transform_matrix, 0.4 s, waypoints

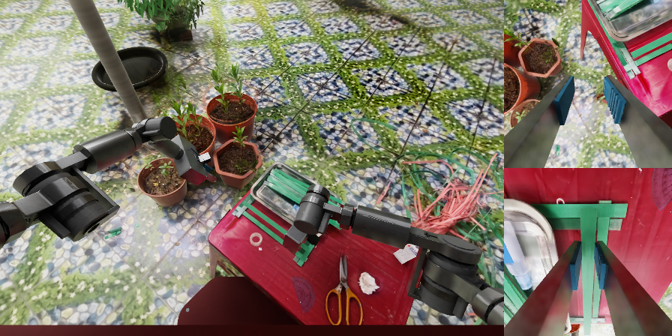R 332 -151 44, 0 0 -100, -78 63 0, 15. L 543 145 120, 19 -42 -89, -91 -41 0, 35. Base. Camera 60 -1 815, 59 0 -81, 0 -100 0
right matrix: -0.632 -0.775 0.000 0.332 -0.775 0.632 0.000 -0.151 0.000 0.000 -1.000 0.044; gripper: 0.015
left matrix: 0.369 -0.910 0.189 0.543 -0.805 -0.415 -0.424 0.145 0.464 0.004 -0.886 0.120; gripper: 0.035
base: 0.000 0.000 0.000

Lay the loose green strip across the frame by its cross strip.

right matrix: -0.631 -0.776 0.001 0.332 -0.776 0.631 -0.005 -0.150 0.003 -0.004 -1.000 0.038; gripper: 0.010
left matrix: 0.380 -0.903 0.199 0.542 -0.799 -0.429 -0.420 0.146 0.465 0.000 -0.885 0.119; gripper: 0.036
